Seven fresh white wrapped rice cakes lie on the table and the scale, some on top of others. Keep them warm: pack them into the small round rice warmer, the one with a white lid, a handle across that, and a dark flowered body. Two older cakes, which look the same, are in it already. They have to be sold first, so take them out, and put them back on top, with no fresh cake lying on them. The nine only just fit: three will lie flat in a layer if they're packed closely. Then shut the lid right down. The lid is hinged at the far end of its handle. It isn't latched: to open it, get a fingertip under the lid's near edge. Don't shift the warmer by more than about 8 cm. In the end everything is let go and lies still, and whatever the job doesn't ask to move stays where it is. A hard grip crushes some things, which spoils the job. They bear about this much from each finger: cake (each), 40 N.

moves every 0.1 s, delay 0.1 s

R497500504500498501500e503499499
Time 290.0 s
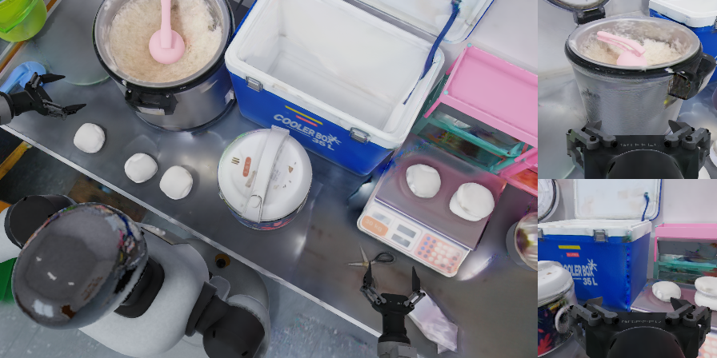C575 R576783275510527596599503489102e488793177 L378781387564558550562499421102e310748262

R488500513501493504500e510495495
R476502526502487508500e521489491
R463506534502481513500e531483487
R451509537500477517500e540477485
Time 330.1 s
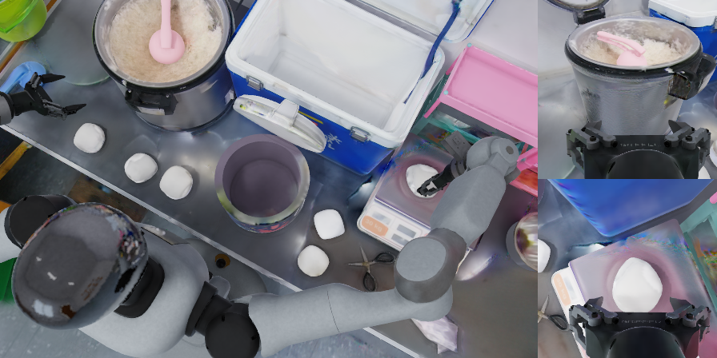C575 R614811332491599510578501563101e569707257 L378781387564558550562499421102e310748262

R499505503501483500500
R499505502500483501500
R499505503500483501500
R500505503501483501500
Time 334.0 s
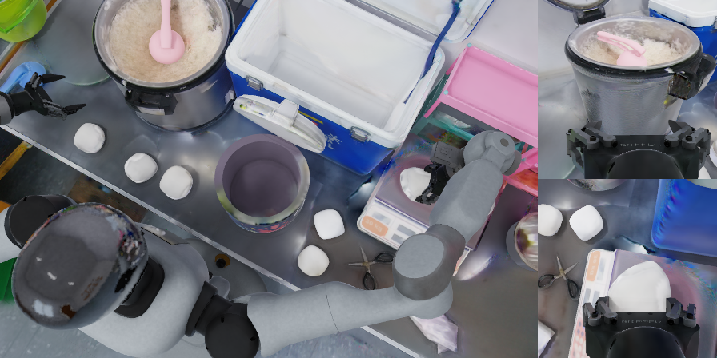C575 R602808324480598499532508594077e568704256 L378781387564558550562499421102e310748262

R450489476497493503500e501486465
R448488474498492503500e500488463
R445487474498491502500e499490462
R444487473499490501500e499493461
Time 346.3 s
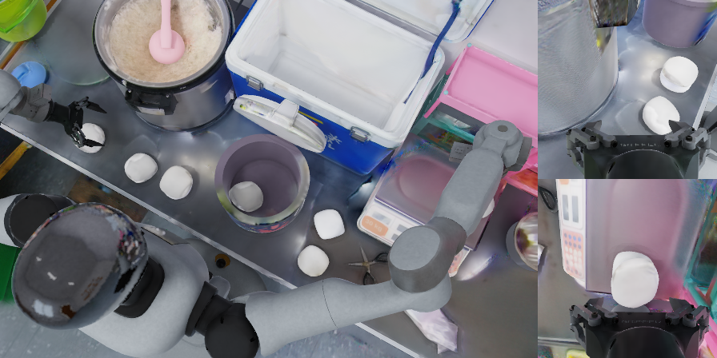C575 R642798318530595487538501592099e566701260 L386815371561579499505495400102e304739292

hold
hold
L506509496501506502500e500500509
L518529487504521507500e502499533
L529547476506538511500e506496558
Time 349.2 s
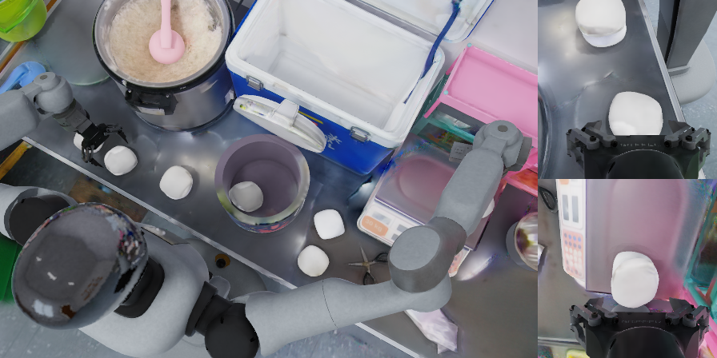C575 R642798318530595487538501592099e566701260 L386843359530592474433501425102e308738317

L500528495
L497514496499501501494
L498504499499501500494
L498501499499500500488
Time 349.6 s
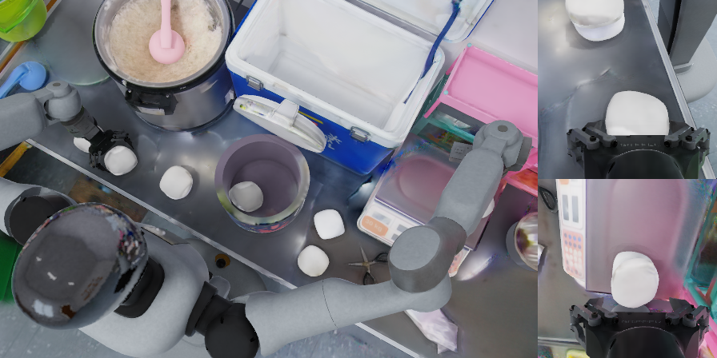C575 R642798318530595487538501592099e566701260 L387851357530591473432500426100e310735323

L499501499500500500488
L499501499500500501488
L499500499500500501488
L500500499500500500488
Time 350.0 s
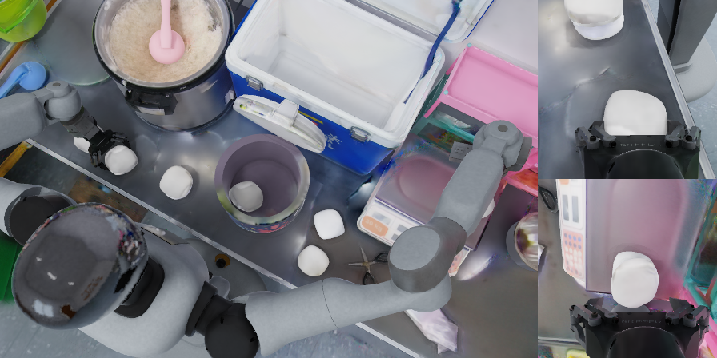C575 R642798318530595487538501592099e566701260 L386852357530592473432500426086e310734323

L500500499500500500488
L500500499500500500488
L500501499500500500488
L500501499500500500494
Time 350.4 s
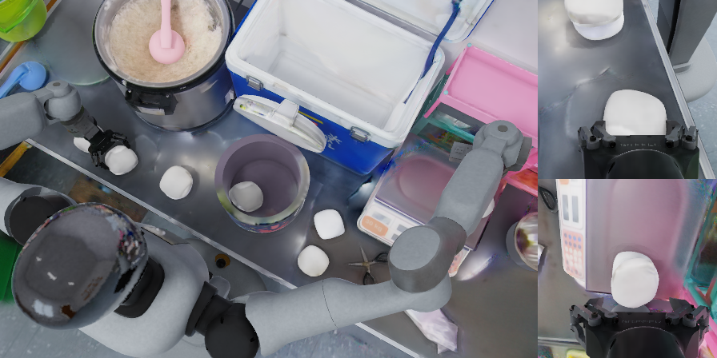C575 R642798318530595487538501592099e566701260 L386852357530592473432500426082e310735323

L500501499500500500494
L500486499500500500494
L500471499500500500504
L503462503
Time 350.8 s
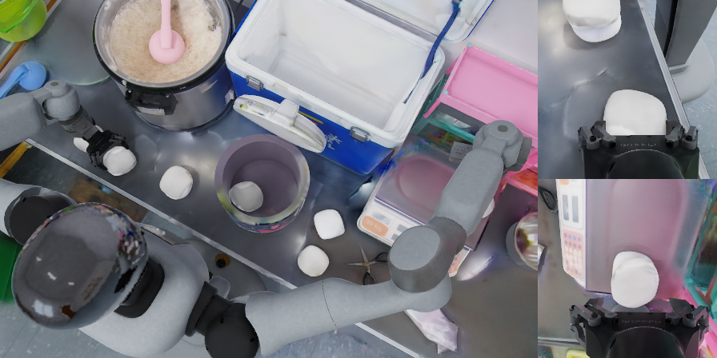C575 R642798318530595487538501592099e566701260 L385848356529591472432499426082e309735321

L504461502
L503476501
L503491502
hold
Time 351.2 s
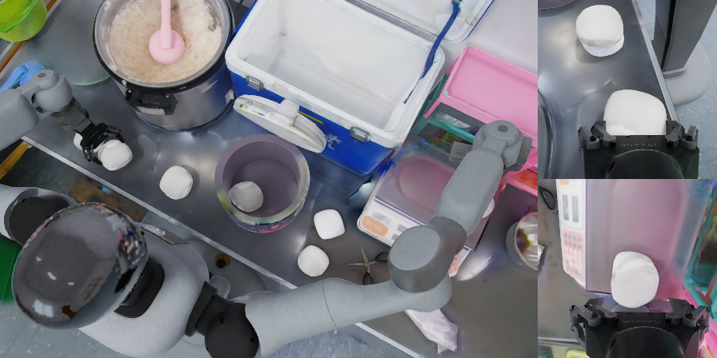C575 R642798318530595487538501592099e566701260 L386837357530592473432500426082e307738315

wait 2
L506497499e501500502
L519490494499499500500e502500508
L535481485498499500500e505500516
L545474475497500501500e507499521
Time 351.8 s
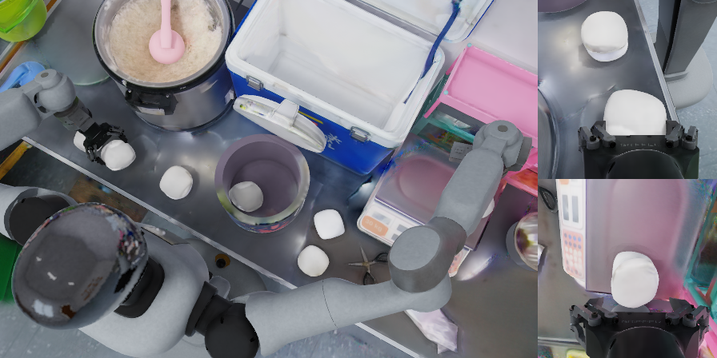C575 R642798318530595487538501592099e566701260 L391834356530591472434499425082e308738317

L546469465496501503500e509498525
L541467457495501504500e510496526
L532468454495501505500e509493524
L521473455496501506500e509492520
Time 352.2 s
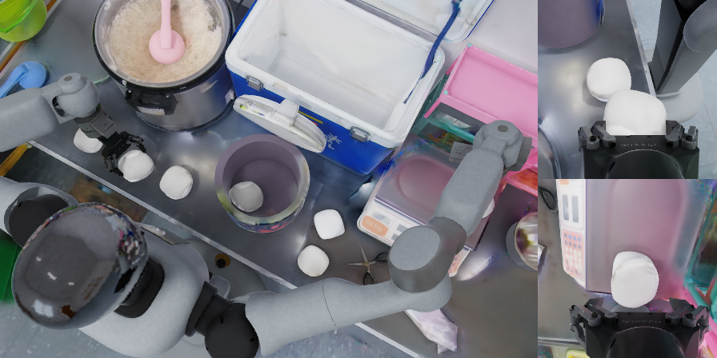C575 R642798318530595487538501592099e566701260 L408822342526591467436491424082e311737326

L513480463498502505500e507493516
L506488475498502503500e504496509
L502496489e502498504
L500500498
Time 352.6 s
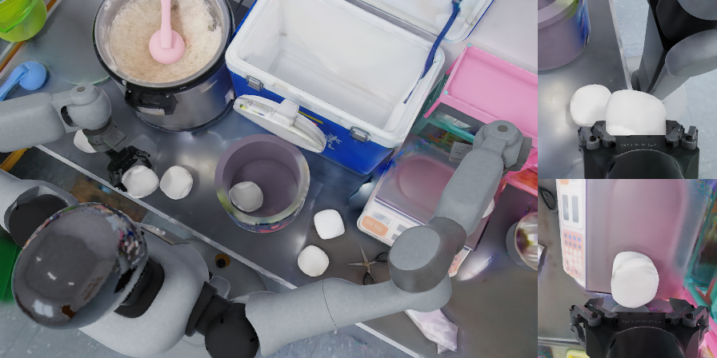C575 R642798318530595487538501592099e566701260 L412815329520591463436484425082e313735331

hold
hold
hold
L501499500e501499501
L505498501e503496505
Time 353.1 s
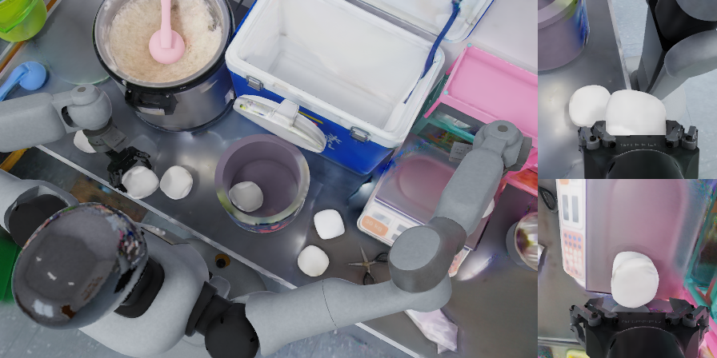C575 R642798318530595487538501592099e566701260 L412815329520591463436484425082e314734332

L512495504500500498500e505491511
L518493506500500497500e508485515
L523491508501500496500e512481520
L529489509501499496500e515478524
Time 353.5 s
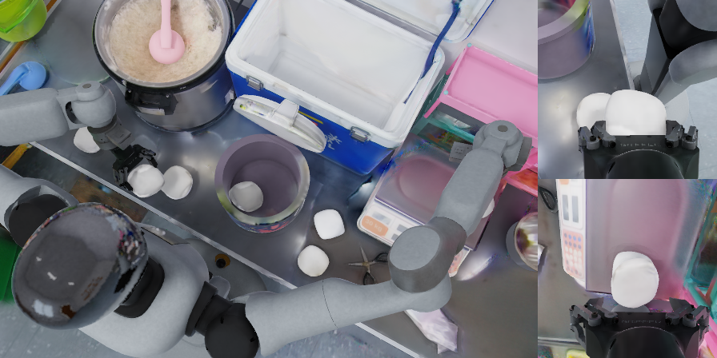C575 R642798318530595487538501592099e566701260 L418812330523590463435486425082e317730337

L534486509500499496500e520474527
L538485509500498496500e525470530
L544484509500497495500e529469529
L547484509500497495500e534467529
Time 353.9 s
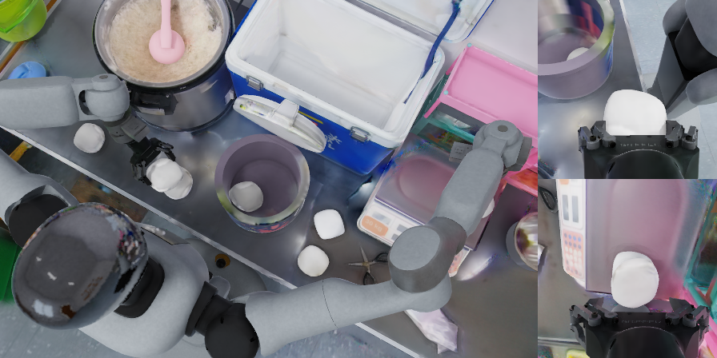C575 R642798318530595487538501592099e566701260 L434806332530588463436489424082e326719348

L551483508500496496500e539466529
L554484507500495496500e544465527
L556485505501494497500e548465524
L556487504501494498500e551466520
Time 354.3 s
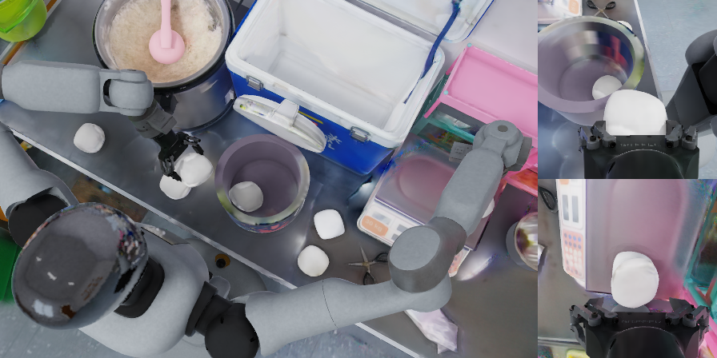C575 R642798318530595487538501592099e566701260 L458799334539585464442492419082e345703360

L556489501501493498500e554467516
L555492500502492499500e555469511
L552495498502492500500e557471507
L550497496503492501500e557474503
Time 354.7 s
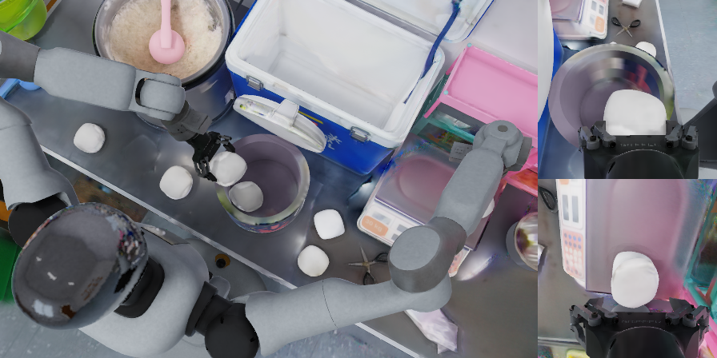C575 R642798318530595487538501592099e566701260 L478796333543585469450493413082e365692365

L546500495503492502500e556477500
L542503493503492502500e554480496
L537506493504492502500e551484493
L531507492504493503500e547486491
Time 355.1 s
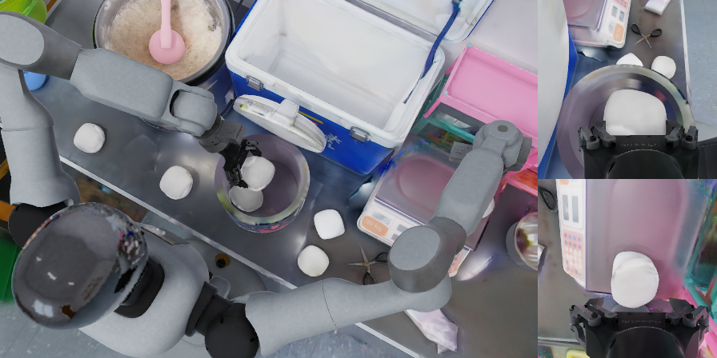C575 R642798318530595487538501592099e566701260 L496797330543587478462495408082e387682365

L526507491503494503500e543489490
L522507492504495503500e537492490
L518507493504496502500e532494490
L514506493503497502500e525496491
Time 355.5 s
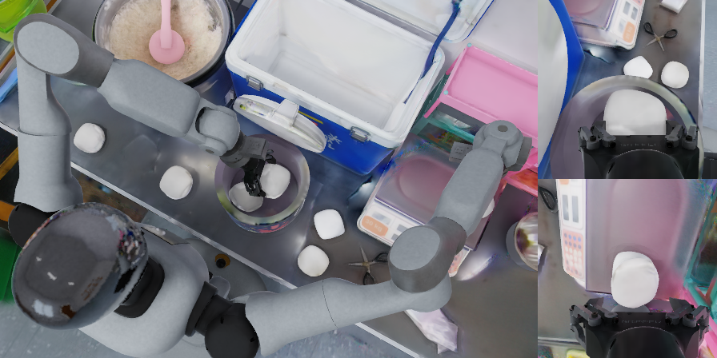C575 R642798318530595487538501592099e566701260 L505800326541590486470498405082e404678361

L509505496502497502500e518497493
L506502498e510499496
L503500500e503500499
L503499501
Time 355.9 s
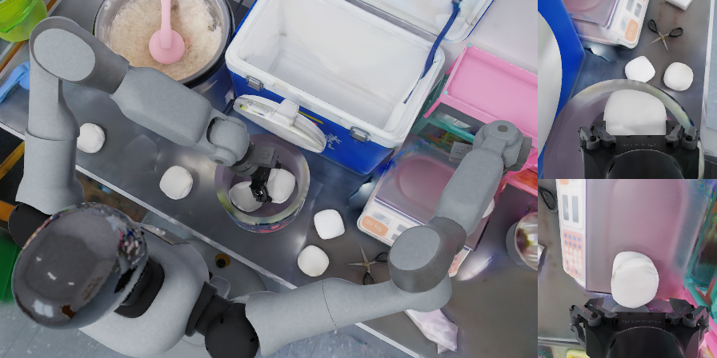C575 R642798318530595487538501592099e566701260 L508802324539591489473500404082e411677358

L502499500
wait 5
L501515500
L502530501
L499537501
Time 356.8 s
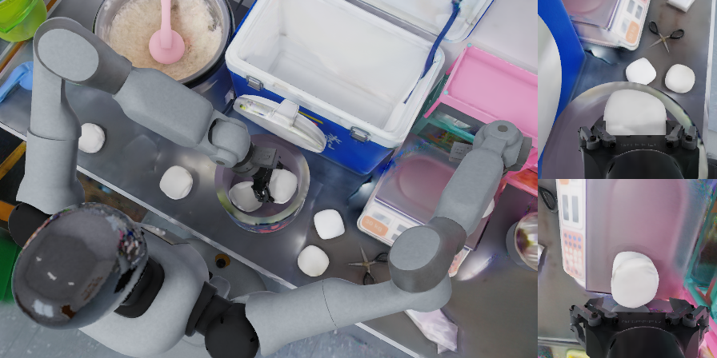C575 R642798318530595487538501592099e566701260 L509805324540591489473500404082e413679359

L500535502
L501536502
L500535503
L500535502
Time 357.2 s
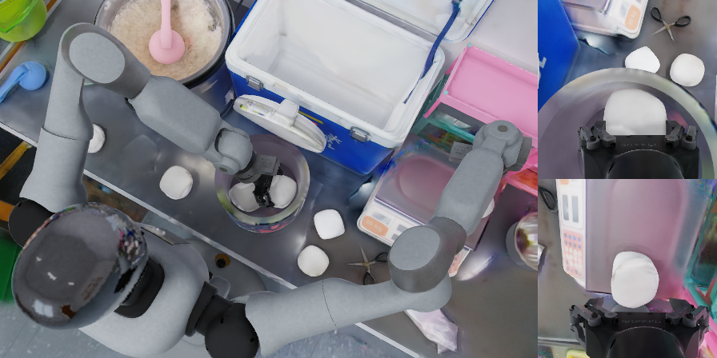C575 R642798318530595487538501592099e566701260 L509820324539591489473500404082e419688362

L501536502e508536514
L501536501e505540516
L502534500
L503534500
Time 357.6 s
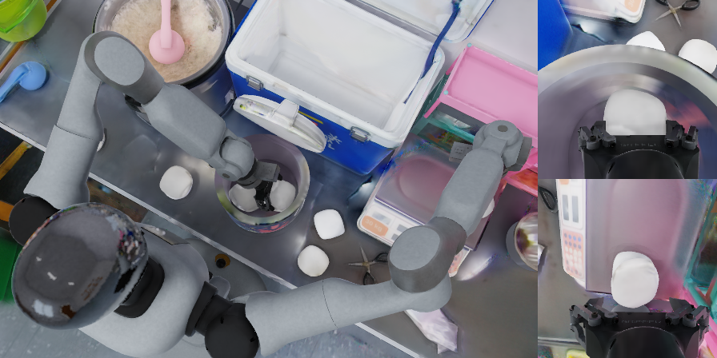C575 R642798318530595487538501592099e566701260 L510834324539591489473500404082e423701367

L501535501e505536508
L500521502500499500520e499525507
L501505502499499500520
L502498502500500500516
